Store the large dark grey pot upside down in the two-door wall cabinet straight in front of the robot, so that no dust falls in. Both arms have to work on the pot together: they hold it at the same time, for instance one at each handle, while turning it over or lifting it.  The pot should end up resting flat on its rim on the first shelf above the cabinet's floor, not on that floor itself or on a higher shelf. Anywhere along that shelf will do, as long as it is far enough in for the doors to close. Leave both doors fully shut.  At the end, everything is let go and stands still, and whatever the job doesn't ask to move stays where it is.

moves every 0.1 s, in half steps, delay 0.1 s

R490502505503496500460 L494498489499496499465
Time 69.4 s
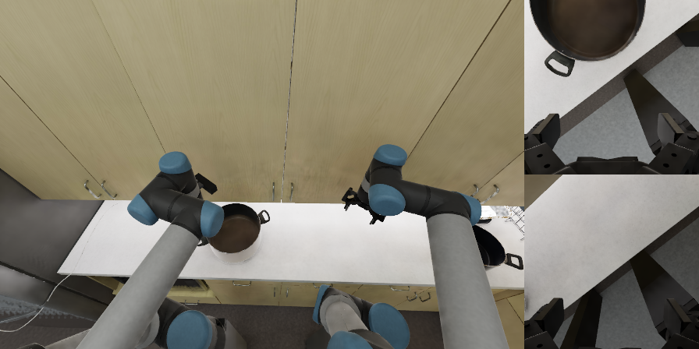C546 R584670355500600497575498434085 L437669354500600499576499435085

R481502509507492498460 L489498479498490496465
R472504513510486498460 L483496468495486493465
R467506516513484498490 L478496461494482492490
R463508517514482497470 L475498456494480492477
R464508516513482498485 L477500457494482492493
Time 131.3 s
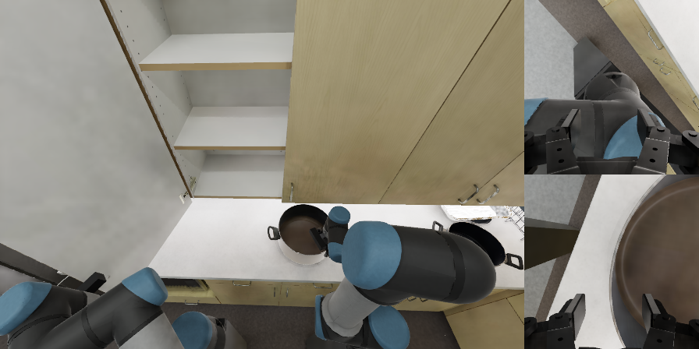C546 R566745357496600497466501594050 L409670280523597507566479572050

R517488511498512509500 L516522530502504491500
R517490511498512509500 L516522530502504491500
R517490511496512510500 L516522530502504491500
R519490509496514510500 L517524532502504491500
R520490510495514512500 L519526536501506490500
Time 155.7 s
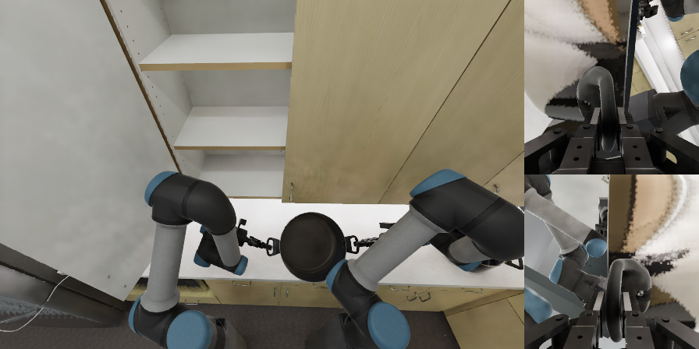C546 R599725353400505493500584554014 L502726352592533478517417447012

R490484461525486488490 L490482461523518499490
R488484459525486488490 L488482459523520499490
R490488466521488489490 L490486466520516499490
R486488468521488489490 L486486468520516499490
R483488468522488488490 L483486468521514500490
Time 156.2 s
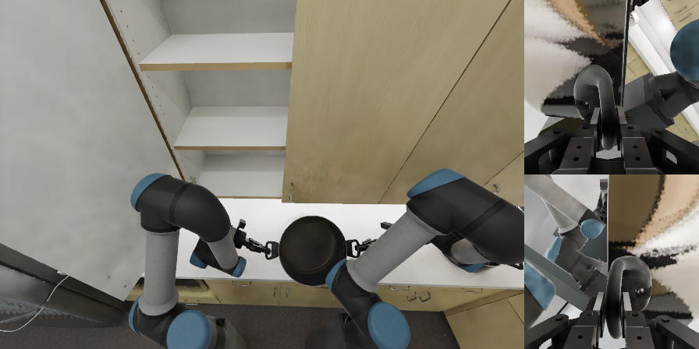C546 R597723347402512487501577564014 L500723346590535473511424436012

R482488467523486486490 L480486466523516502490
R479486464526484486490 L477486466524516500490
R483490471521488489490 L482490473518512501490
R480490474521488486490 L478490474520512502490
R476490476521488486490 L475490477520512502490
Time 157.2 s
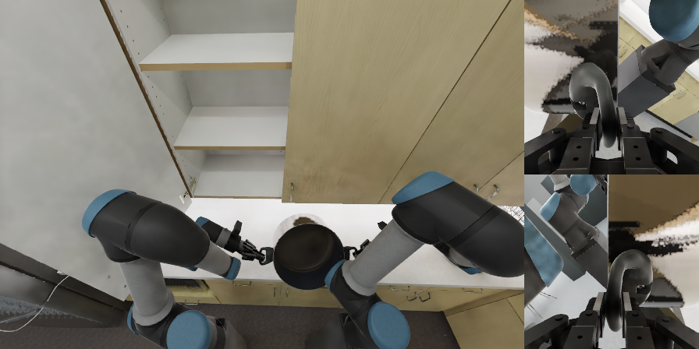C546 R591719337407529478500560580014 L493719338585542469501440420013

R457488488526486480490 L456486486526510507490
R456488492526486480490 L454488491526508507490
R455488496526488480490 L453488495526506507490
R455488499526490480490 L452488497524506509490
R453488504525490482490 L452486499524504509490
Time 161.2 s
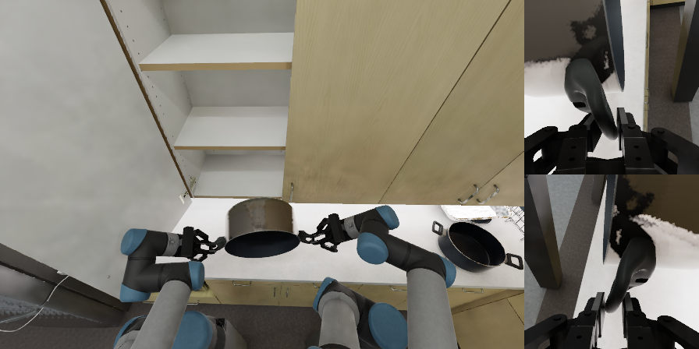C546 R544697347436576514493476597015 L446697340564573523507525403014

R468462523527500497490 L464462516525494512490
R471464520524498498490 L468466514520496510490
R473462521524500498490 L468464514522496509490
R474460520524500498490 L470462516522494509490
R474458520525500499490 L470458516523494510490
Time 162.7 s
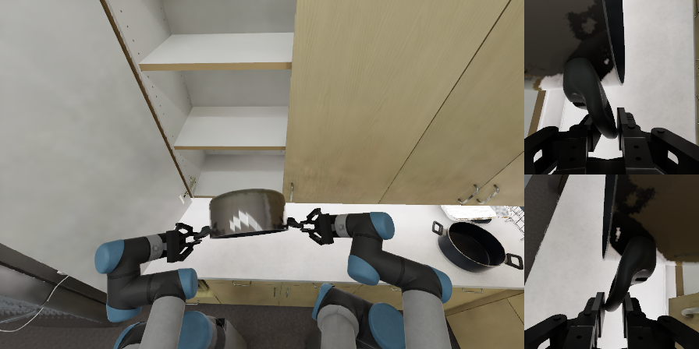C546 R533681353439568540492445583016 L434681344552569551507556417014

R479448514524500500490 L475448515523494510490
R481446512524502500490 L475448515523494510490
R481446512526502502490 L475446515523494510490
R482444511526502502490 L475446515522494509490
R482444511526500502490 L475446515523494507490
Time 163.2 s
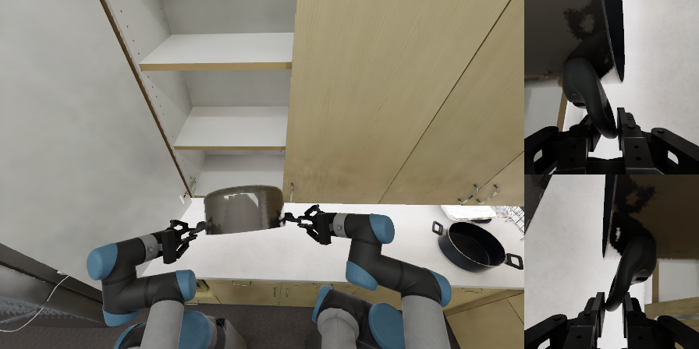C546 R530674355439563547493436576016 L432674346548565559507565424014

R485454511521500500490 L479454514519494506490
R486454509520500502490 L481454512519494506490
R486452509520500502490 L481454512520494508490
R486450506521500500490 L481450512520494508490
R486446506521500500490 L478448512522492509490
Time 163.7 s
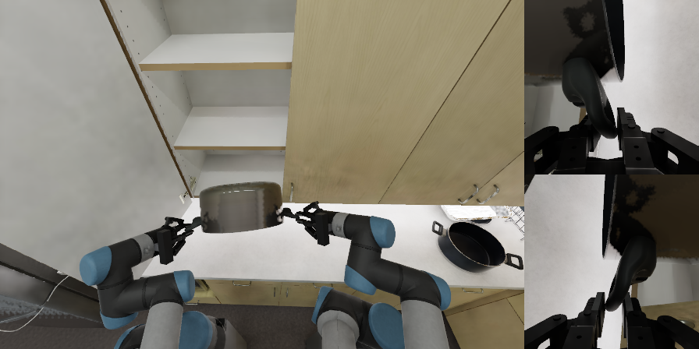C546 R528668356439558554494428570016 L429668347545560566506572431014

R486444506523500502490 L478446512522492509490
R486444506523500502490 L478444512522492509490
R486448506521500500490 L481450512520494508490
R487448505521502500490 L481450512519494506490
R487448505521502500490 L481448512519494506490
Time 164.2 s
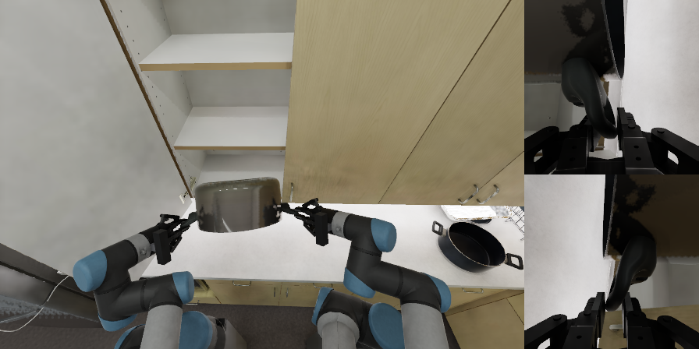C546 R526661357439552560494422562015 L427661348542554573505579438014

R489446503521502500490 L482446511520492508490
R489444503523500502490 L482444511520492508490
R489444503523500502490 L482444511520492508490
R489442503523500502490 L484442512522492506490
R490444502521500500490 L484444512522494506490
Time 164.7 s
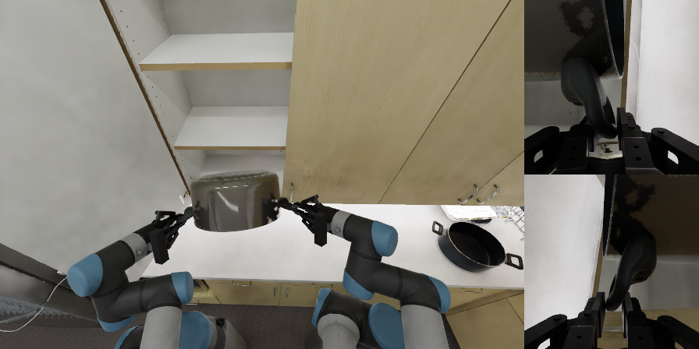C546 R525654357439545565495416554015 L426654349539548578504584446014

R490444502521502500490 L484444512522494506490
R492444500521502500490 L485444513520494505490
R492442500523502502490 L485444513520494505490
R492440500523502502490 L487444515520494505490
R492440500523500502490 L485444516520494505490
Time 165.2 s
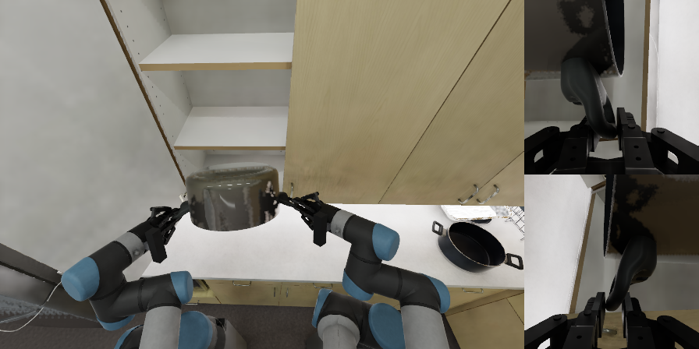C546 R524647358440538570496411546015 L425647350536541584503589455014

R492440500521500500490 L485444516520492505490
R493442502520500502490 L485444516520492505490
R494452500517500502490 L488454513516494504490
R496450502517500502490 L488454513516494504490
R496450502518500501490 L489454515516494504490
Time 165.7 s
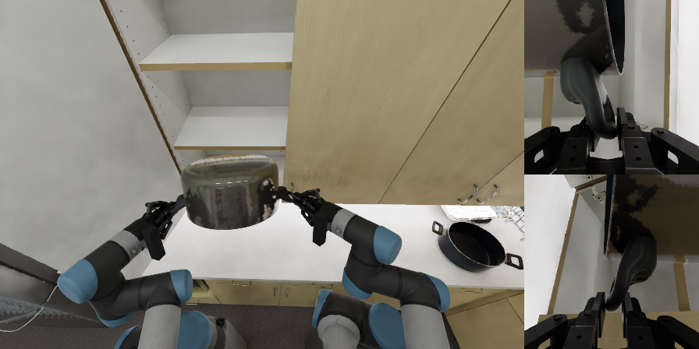C546 R523640358440531574497407537015 L424639352534533588502593464014

R496446502518500501490 L489450517517494505490
R497444503521502500490 L491448519519494503490
R496442504521502500490 L490446520519494503490
R496440504521502500490 L490446520520494502490
R496440504521500500490 L490446520520494502490
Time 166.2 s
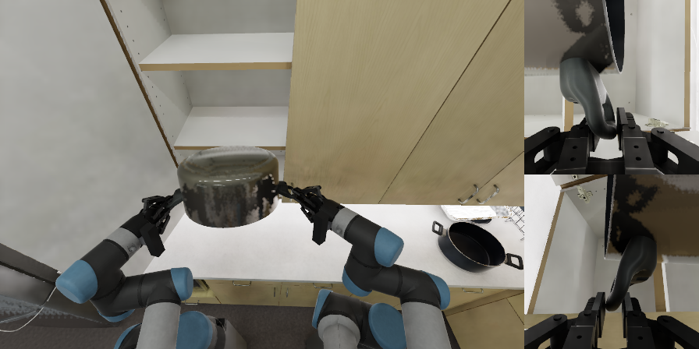C546 R522634358440524576498404529015 L423633353532526591501596472014

R497448503518500501490 L491454519517496502490
R499450504518500501490 L492454520517496502490
R499452507518500501490 L494456524517496502490
R500450508518500501490 L494454527517496502490
R501450511521500500490 L496454531517496502490
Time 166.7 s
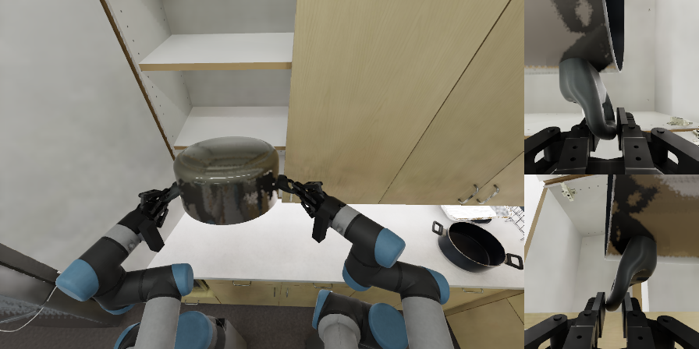C546 R522627359441517579499402521015 L423627356531518593500598481014

R501448511521500500490 L494452533518496501490
R501448511521502500490 L495452536518494501490
R501448511521502500490 L495452536518494501490
R499454510518502501490 L496456531516494501490
R501462514516500501490 L496466534514496499490
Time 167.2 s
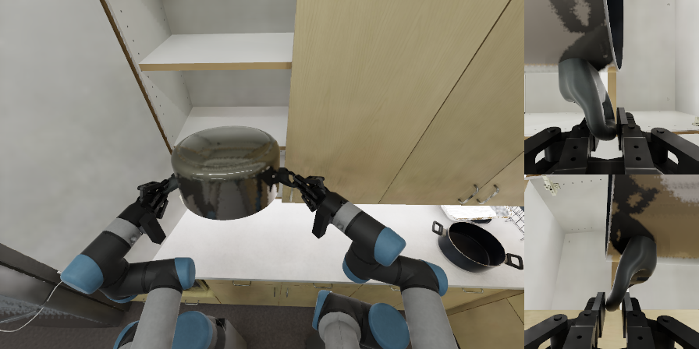C546 R523621360441510581499401511015 L423620360530510595500599489014

R502472515511500499490 L497476536511496499490
R502480518510500498490 L497482536508496500490
R502484518508500500490 L499488537507496501490
R502486518508500500490 L499490534506496500490
R502488518507500501490 L499492534506496500490
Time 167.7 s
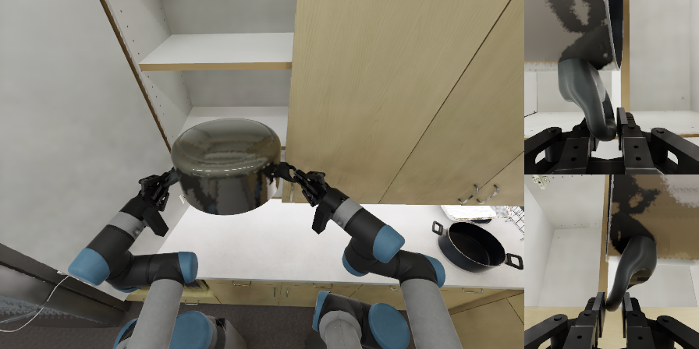C546 R523618363442506581499400506015 L424617364529505595500600495014

R502488515506500500490 L499492531
R501490514506500500490 L497494530
R502490513 L497494527
R501490511506498500490 L497494524503498500490
R500490508 L497494521
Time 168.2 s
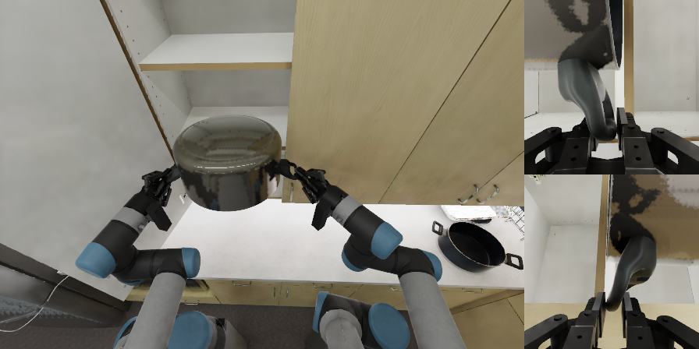C546 R524618365443504582500400505015 L424617368529504596500600496014

R500488508 L495494520504498498490
R500488508 L497494519
R500488508506500500490 L497494519
R500490506 L496494516
R500490506 L496494516
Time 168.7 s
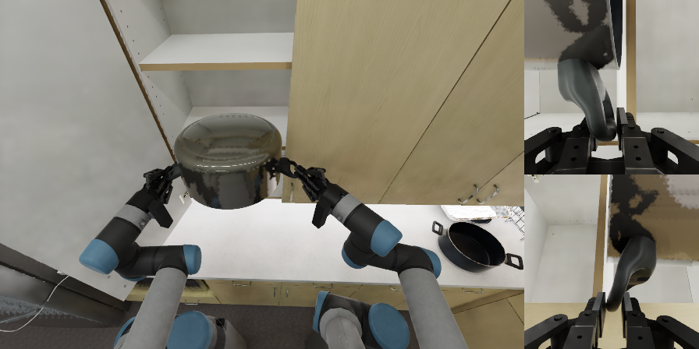C546 R524617367442503582500400504015 L424617370529502596500600498014

R500490506 L496494516503496500490
R500490506 L495494514
R500490506 L495494514
R499490504 L495494514
R499490504 L495494514
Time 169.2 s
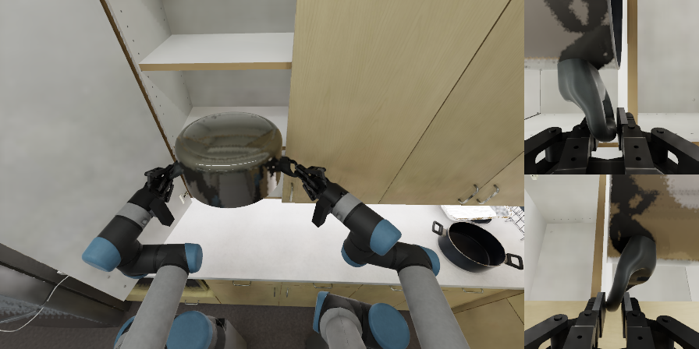C546 R524617368443502582500400503015 L425617372529502596500600498014

R499492504506500500490 L495494514
R499492504 L495494514
R499490504 L495494514
R499492504 L495494514503498500490
R499492504 L495494512
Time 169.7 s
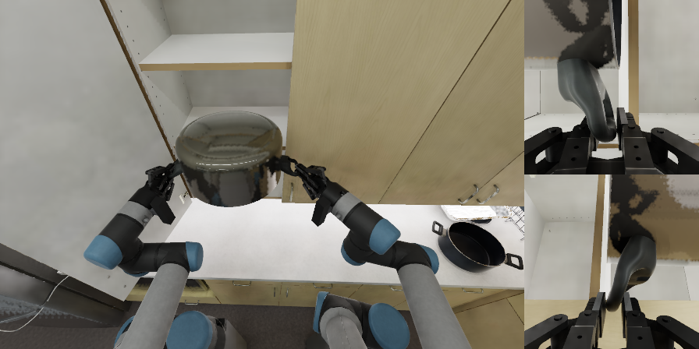C546 R525617368443502582500400502015 L425617373529501596500600498014

R499492501 L495496509
R499492501 L493496507
R497492500 L495496506
R497492500 L495496506
R499492499 L493496505
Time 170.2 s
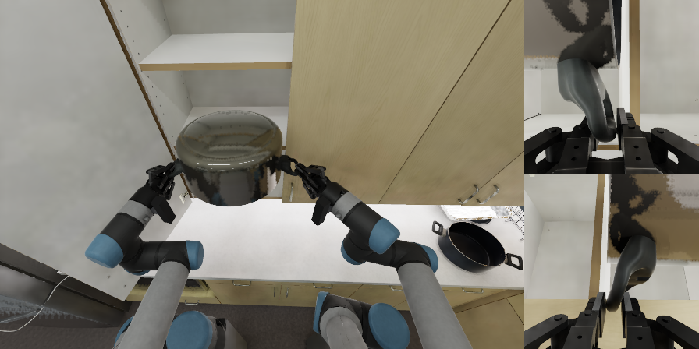C546 R525617369443501582500400501014 L425616374529501596500600499014

R499492499 L494496503
R499494499 L494496503
R499494499 L494498503
R499496499 L496498502
R499496499 L496498502
L496498502
L496498502
L496498502
L496498502
L496498502
L496498502
L496498502
L496498502
R499498507 L496500513
R499500516501504499490 L495502526
R500500521 L496504537
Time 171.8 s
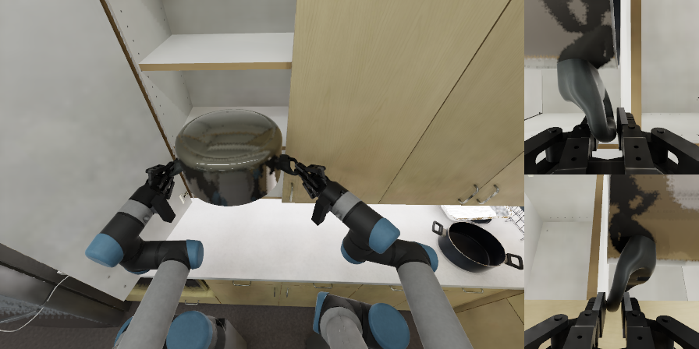C546 R524617369443501582500400501014 L425616374529500596500600500014

R500502527500508500490 L496504545500496500490
R500502530500508500490 L497504548
R500502527500508500490 L496502543
R500502527501508501490 L496502543
R500502527503508500490 L498502544
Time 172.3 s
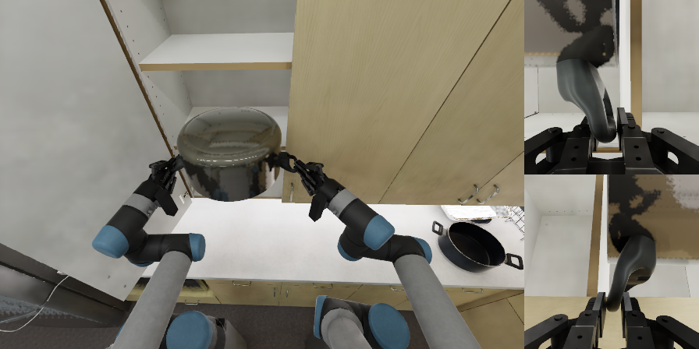C546 R524617373445501584499400501014 L425617380528500596500600500014

R498502528503508500490 L498502547
R499502531501508499490 L497504548
R499502531500508500490 L498504550
R498502526500506500490 L496504543
R498502526500506500490 L498502544
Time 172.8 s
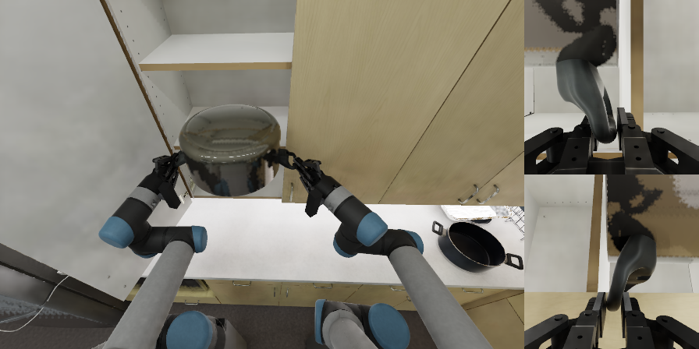C546 R524618377449501586500400501014 L424618387527500596500600499014

R498502526501506499490 L498502544
R498502528503508500490 L498502547500496500490
R498502528503508500490 L498504547
R498502528503508500490 L498504547
R498500526500508500490 L499504543
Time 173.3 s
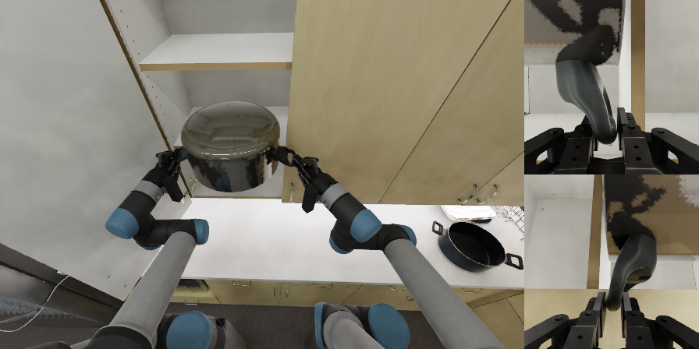C546 R524619381452501588499400501014 L424618394527501596500600499014

R498502520500506500490 L499504540
R499502516 L499504537
R498504511500506500490 L500506535500502500490
R498504509 L500506533
R497504506 L500506530
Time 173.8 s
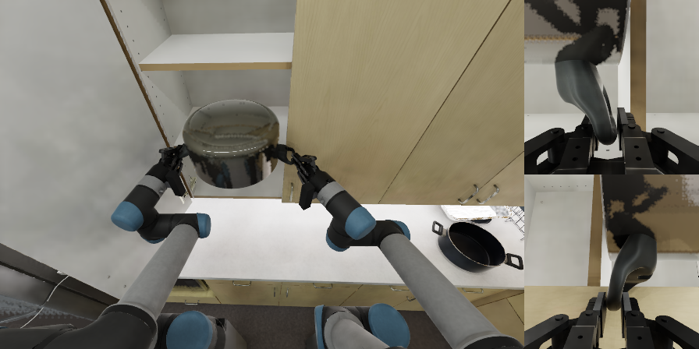C546 R524620384455501589499400501013 L424619399526501596500600499014

R497504503503504500490 L500506527
R497502503 L500504524
R497502503 L500504521
R497502500501504501490 L501504520501502501490
R497502500 L501504517
